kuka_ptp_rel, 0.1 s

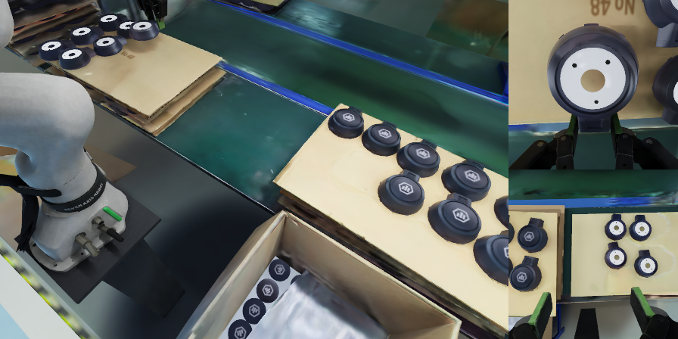R joints -2 -64 -6 -161 -3 127 -5, 350 -523 391, 49 -1 -87, 2 -100 2, 91. L joints 35 25 -5 -102 3 126 -149, 560 804 157, -1 -1 -100, 0 100 -1, 41. Camera -44 -21 626, 49 32 -81, 57 -82 2

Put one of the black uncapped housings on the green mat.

L: PTP_REL {A1 -0.09, A2 -0.27, A3 -0.08, A4 -0.39, A5 0.01, A6 0.15, A7 -0.01}
L: GRIP(2.0)
